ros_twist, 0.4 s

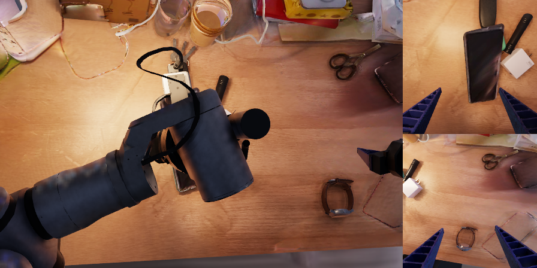R 290 -271 183, 38 11 -92, 19 -98 -4, 86. L 313 75 95, 22 -1 -97, 13 -99 4, 97. Camera 173 187 871, 19 -19 -96, -4 -98 19

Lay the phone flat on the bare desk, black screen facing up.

right_twist: {linear: {x: 0.009, y: -0.001, z: 0.008}, angular: {x: -0.06, y: -0.05, z: 0.12}}
right_gripper: {position: 0.090}
left_twist: {linear: {x: 0.009, y: -0.065, z: -0.067}, angular: {x: 0.02, y: 0.08, z: 0.13}}
left_gripper: {position: 0.101}
